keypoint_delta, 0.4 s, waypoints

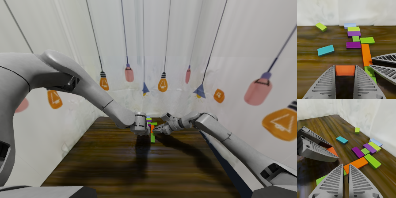R 49 538 500, -64 66 38, 50 0 86, 14. L -39 547 487, 1 83 56, 100 0 -2, 56. Base. Camera 584, 0 46 89, 100 0 0

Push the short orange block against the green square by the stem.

R497501500497499495501500503 L506500497494499501508499501 B500500500
